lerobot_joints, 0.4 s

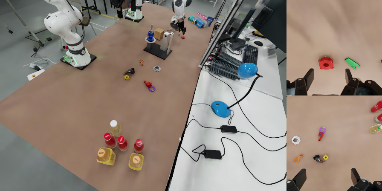R joints -2 -9 -3 -93 0 90 2, 517 -570 532, 7 -2 -100, -11 -99 1, 90. L joints -2 40 -23 -101 60 129 62, 662 374 71, 26 41 -87, -84 54 0, 66. Camera 834 -1081 767, -20 53 -83, 89 44 6
{"right_j1.pos": -2.0, "right_j2.pos": -8.8, "right_j3.pos": -2.7, "right_j4.pos": -93.2, "right_j5.pos": -0.4, "right_j6.pos": 89.8, "right_j7.pos": 2.1, "right_grip.pos": 99, "left_j1.pos": -2.1, "left_j2.pos": 39.7, "left_j3.pos": -22.5, "left_j4.pos": -100.6, "left_j5.pos": 59.6, "left_j6.pos": 128.7, "left_j7.pos": 62.0, "left_grip.pos": 72}

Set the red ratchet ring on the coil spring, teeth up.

{"right_j1.pos": -2.0, "right_j2.pos": -8.8, "right_j3.pos": -2.7, "right_j4.pos": -93.2, "right_j5.pos": -0.4, "right_j6.pos": 89.8, "right_j7.pos": 2.1, "right_grip.pos": 99, "left_j1.pos": -2.6, "left_j2.pos": 42.9, "left_j3.pos": -21.2, "left_j4.pos": -97.8, "left_j5.pos": 62.1, "left_j6.pos": 130.0, "left_j7.pos": 63.8, "left_grip.pos": 72}
